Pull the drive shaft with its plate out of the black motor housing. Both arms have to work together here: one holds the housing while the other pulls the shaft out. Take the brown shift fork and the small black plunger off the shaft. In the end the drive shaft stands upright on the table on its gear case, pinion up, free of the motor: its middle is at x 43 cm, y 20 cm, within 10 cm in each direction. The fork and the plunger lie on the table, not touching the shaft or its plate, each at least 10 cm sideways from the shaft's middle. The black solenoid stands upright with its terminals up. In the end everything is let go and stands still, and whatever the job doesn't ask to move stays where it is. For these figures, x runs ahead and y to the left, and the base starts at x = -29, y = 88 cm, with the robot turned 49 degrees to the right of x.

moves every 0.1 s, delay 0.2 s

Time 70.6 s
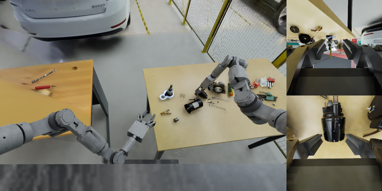C555 R607712403492599515420502441061e599612318 L511699350545534583412500547045e424617302 E500556

R502504492512500510500
R504503493512501510500
R503502494511501510500
R503502494508500507500
R504502494506501505500
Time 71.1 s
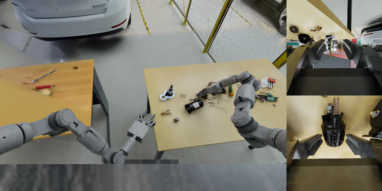C555 R609713400474590536420501441061e597624303 L512699350545534583412500548045e424617302 E500556

R502502497503501503460
R501501499501500501460
R500500499500500500460
R500501499500500500460
R500501500500500500460
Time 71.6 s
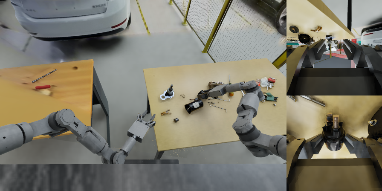C555 R610713398469585543419500441050e598628297 L512699350545534583412500548045e424617302 E500556

R500500500500500500460
R500494500
R500490500
R500488500
R500487500
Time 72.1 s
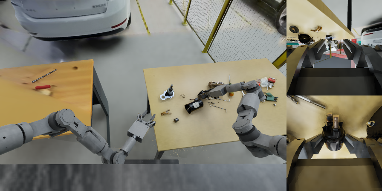C555 R611712398469585543419500441050e598628297 L512699350545534583412500548045e424617302 E500556

R500487501
R499488501
R499488500
R500487500
R500493501
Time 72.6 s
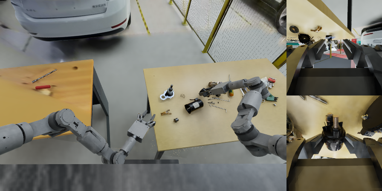C555 R610706398469585543419500441050e597627297 L512699350545534583412500548045e424617302 E500556

hold
hold
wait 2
R500500503504495495490
R499500507508490490490
R499500507508488489490
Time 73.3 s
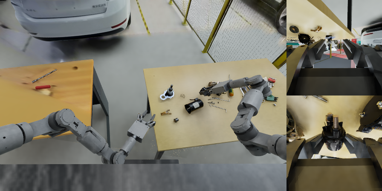C555 R610703398470585543420502440050e596627297 L512699350545534583412500548045e424617302 E500556

R499501506508488489490
R499501507508489489490
R500501507507489488490
R500500507507489488490
R499501507507489488490
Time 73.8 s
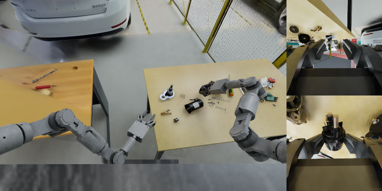C555 R610703402477584550439528426050e595630291 L512699350545534583412500548045e424617302 E500556

R499501507507489487490
R499501507507489487490
R499501507506490487490e507507487
R500501507506490487490e508506488
R501501506506489486490
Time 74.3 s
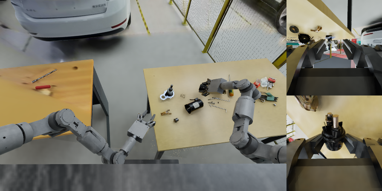C555 R609703406486581557465550420050e594633286 L512699350545534583412500548045e424617302 E500556

R500502506505490486490
R500501507505489486490
R500501507505489486490
R500501507504490485490
R500501507504490485490
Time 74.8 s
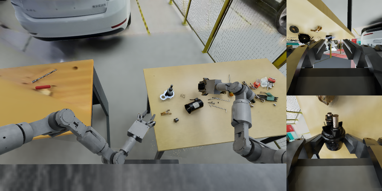C555 R609704410494577563497563422050e597635281 L512699350545534583412500548045e424617302 E500556

R500500507504490485490
R500500507504491485490
R500501508503491485490
R500501507503491484490e508502499
R500500507503491484490e507502499
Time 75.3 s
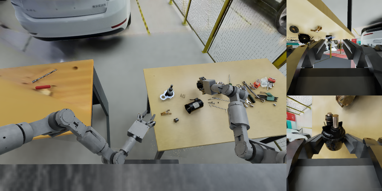C555 R608704414503573568530564430050e598636278 L512699350545534583412500548045e424617302 E500556

R501500507502490484490
R500501507502491484490
R500501508502491484490
R500503507501491484490
R500503507501492483490
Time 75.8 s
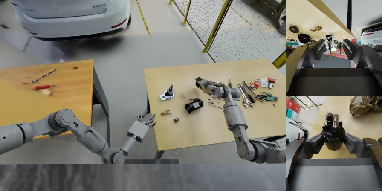C555 R608705418511568573560554440050e600636278 L512699350545534583412500548045e424617302 E500556

R500504506501492483490
R500505505501492483490
R500506503501492483490
R499506502500492483490
R500506502499493483490
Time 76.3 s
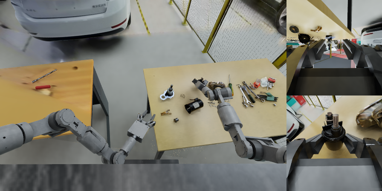C555 R608707421520561576582531453050e598636280 L512699350545534583412500548045e424617302 E500556

R500505502500493483490
R500507501500493484490
R500508500499494485490
R500507501499497492490
R500507501
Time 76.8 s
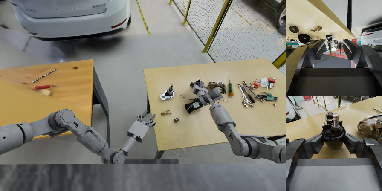C555 R608711421528555579593504464050e595635282 L512699350545534583412500548045e424617302 E500556

R500507501
R500506501
R500504500500500500518
R500501500500499499518
R500500500500499499517
